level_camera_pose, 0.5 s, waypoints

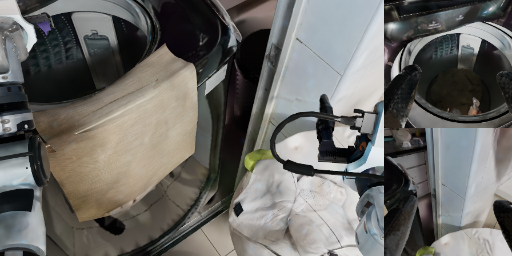R 217 402 286, 9 16 98, 100 0 -9, 73. L -294 457 502, -22 51 83, 96 0 26, 76. Camera 1176, 0 84 54, 100 0 0
R554601321509516598600500491073 L427614375478551583596500526076

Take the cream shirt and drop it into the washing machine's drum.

R554601321509516598600500491074 L427615375477552582596500526076
